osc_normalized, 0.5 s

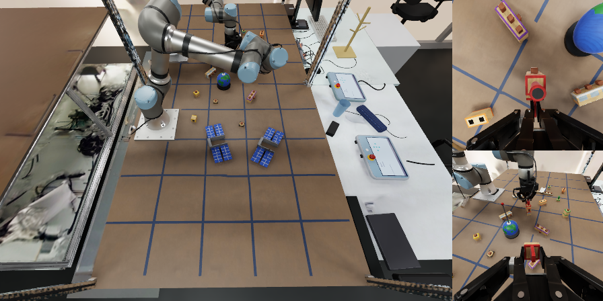R 587 -205 279, -20 69 -69, 96 27 -1, 31. L 463 179 100, 1 -1 -100, -86 -50 0, 6. Camera 434 -1131 991, -1 49 -87, 100 -1 -1

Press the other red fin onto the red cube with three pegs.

[0.000, 0.000, 0.000, 0.000, 0.000, 0.000, 1.00, 0.298, -0.823, 0.207, -0.587, -0.180, -0.075, 0.99]
